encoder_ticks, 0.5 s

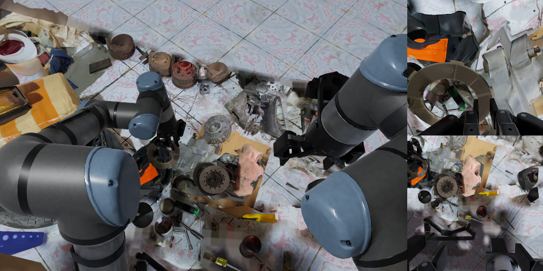R joints -57 -67 -96 -104 95 33, 330 -214 672, 0 10 -100, 0 -100 -10, 87. L joints -91 -121 -102 -56 80 -45, 556 111 243, -17 -17 -97, 70 -71 0, 18. Camera 74 -32 1254, 46 3 -89, 7 -100 0
1403,1288,953,866,3129,2424,87,1015,667,886,1406,2955,1536,18

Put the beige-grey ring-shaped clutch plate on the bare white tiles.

1403,1288,953,866,3129,2424,87,1029,558,1186,1263,2889,1237,0
